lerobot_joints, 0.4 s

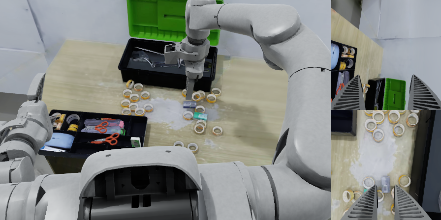R joints 13 -20 -122 -60 41 -37 60, 621 -159 78, 3 3 -100, 99 -13 3, 39. L joints 126 -12 -10 -167 -96 12 56, 440 266 277, 93 3 -36, 36 2 93, 119. Camera -169 -13 903, 65 -5 -76, -8 -100 0
{"right_j1.pos": 12.8, "right_j2.pos": -20.0, "right_j3.pos": -121.8, "right_j4.pos": -60.0, "right_j5.pos": 41.4, "right_j6.pos": -37.0, "right_j7.pos": 59.7, "right_grip.pos": 33, "left_j1.pos": 125.9, "left_j2.pos": -11.7, "left_j3.pos": -9.8, "left_j4.pos": -166.7, "left_j5.pos": -95.9, "left_j6.pos": 11.6, "left_j7.pos": 55.6, "left_grip.pos": 99}

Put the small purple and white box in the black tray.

{"right_j1.pos": 10.7, "right_j2.pos": -19.0, "right_j3.pos": -122.2, "right_j4.pos": -56.3, "right_j5.pos": 40.3, "right_j6.pos": -34.6, "right_j7.pos": 60.6, "right_grip.pos": 33, "left_j1.pos": 125.9, "left_j2.pos": -11.7, "left_j3.pos": -9.8, "left_j4.pos": -166.7, "left_j5.pos": -95.9, "left_j6.pos": 11.6, "left_j7.pos": 55.6, "left_grip.pos": 99}
